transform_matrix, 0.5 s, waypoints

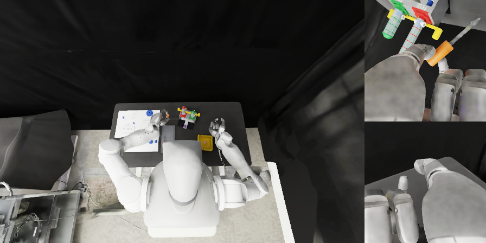R 494 -290 198, 96 -28 4, -24 -73 65, 24, tips -40 -79 197, -37 -108 195, -19 -77 100, 0 -79 94, 19 -84 81. L 545 112 162, 39 -61 -69, 90 41 15, 13, tips -39 87 192, -38 108 194, -17 76 101, 2 78 95, 22 81 85. Camera 48 -4 1268, 37 0 -93, -1 -100 -1
right matrix: 0.152 -0.236 0.960 0.494 0.629 -0.726 -0.278 -0.290 0.763 0.646 0.038 0.198; gripper: 0.024; thumb: -0.040 -0.079 0.197; index: -0.037 -0.108 0.195; middle: -0.019 -0.077 0.100; ring: 0.000 -0.079 0.094; little: 0.019 -0.084 0.081
left matrix: -0.189 0.900 0.392 0.545 0.679 0.408 -0.610 0.112 -0.710 0.151 -0.688 0.162; gripper: 0.013; thumb: -0.039 0.087 0.192; index: -0.038 0.108 0.194; middle: -0.017 0.076 0.101; ring: 0.002 0.078 0.095; little: 0.022 0.081 0.085

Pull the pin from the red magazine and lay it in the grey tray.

right matrix: 0.153 -0.235 0.960 0.494 0.627 -0.727 -0.278 -0.290 0.764 0.645 0.036 0.198; gripper: 0.026
left matrix: 0.156 0.968 0.197 0.492 0.898 -0.056 -0.437 0.067 -0.412 0.245 -0.877 0.107; gripper: 0.000
